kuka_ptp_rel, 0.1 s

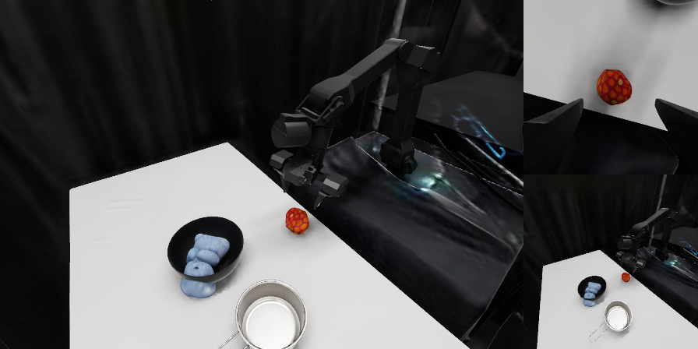R joints -5 98 73 -54 0 -25, 348 -33 110, 19 -2 -98, 34 -94 8, 86. Camera 680 342 523, -42 -71 -57, -85 52 -2

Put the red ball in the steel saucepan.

PTP_REL {A1 -0.05, A2 -0.02, A3 0.11, A4 -0.01, A5 -0.06, A6 -0.10}
